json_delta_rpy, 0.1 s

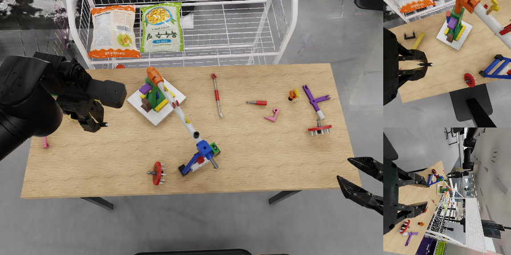R 303 -332 231, 64 73 -22, 75 -66 0, 46. L 478 254 123, -3 -4 -100, -97 26 2, 11. Camera 157 10 846, 38 -2 -92, -3 -100 0

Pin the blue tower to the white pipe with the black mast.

{"right": {"grip": 0.49}, "left": {"position": {"x": -4.7, "y": -12.0, "z": 4.5}, "rotation": {"roll": -2.0, "pitch": 0.5, "yaw": 0.0}, "grip": 0.00}}
